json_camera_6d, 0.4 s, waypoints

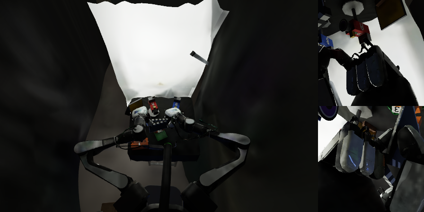R 59 127 1183, -62 61 49, 30 76 -57, 4, tips 34 84 62, 34 56 67, 21 72 4, 37 72 -9, 51 70 -22. L -53 92 1080, 76 16 63, -29 -78 55, 11, tips 28 -90 79, 26 -53 81, 14 -73 20, 29 -74 7, 44 -78 -6. Camera 1182, -1 -54 -84
{"right": {"position": [0.059, 0.127, 1.183], "rotation": [0.726, 0.201, 0.658, 0.304, 0.764, -0.569], "gripper": 0.004, "thumb": [0.034, 0.084, 0.062], "index": [0.034, 0.056, 0.067], "middle": [0.021, 0.072, 0.004], "ring": [0.037, 0.072, -0.009], "little": [0.051, 0.070, -0.022]}, "left": {"position": [-0.053, 0.092, 1.080], "rotation": [-0.583, 0.602, 0.545, -0.295, -0.782, 0.549], "gripper": 0.011, "thumb": [0.028, -0.090, 0.079], "index": [0.026, -0.053, 0.081], "middle": [0.014, -0.073, 0.020], "ring": [0.029, -0.074, 0.007], "little": [0.044, -0.078, -0.006]}}

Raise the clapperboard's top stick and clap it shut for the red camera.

{"right": {"position": [0.060, 0.127, 1.184], "rotation": [0.728, 0.205, 0.654, 0.293, 0.769, -0.568], "gripper": 0.000, "thumb": [0.034, 0.084, 0.062], "index": [0.034, 0.056, 0.067], "middle": [0.020, 0.072, 0.004], "ring": [0.037, 0.072, -0.009], "little": [0.051, 0.070, -0.022]}, "left": {"position": [-0.053, 0.092, 1.080], "rotation": [-0.583, 0.602, 0.545, -0.295, -0.782, 0.549], "gripper": 0.034, "thumb": [0.027, -0.097, 0.081], "index": [0.026, -0.047, 0.083], "middle": [0.014, -0.073, 0.020], "ring": [0.029, -0.074, 0.007], "little": [0.044, -0.078, -0.006]}}
